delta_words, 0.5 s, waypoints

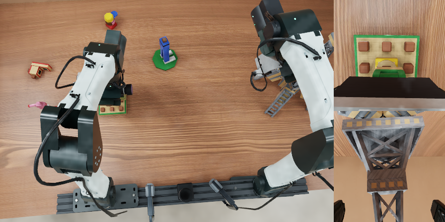R 359 636 348, 70 70 17, -17 -7 98, 82. L -197 789 319, -24 97 1, -5 -2 100, 72. Camera 883, -1 95 31, 100 1 0

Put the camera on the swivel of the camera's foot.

R near 1 tipaway 0 close 1 L left 4 down 1 near 2 tipleft 1 close 16
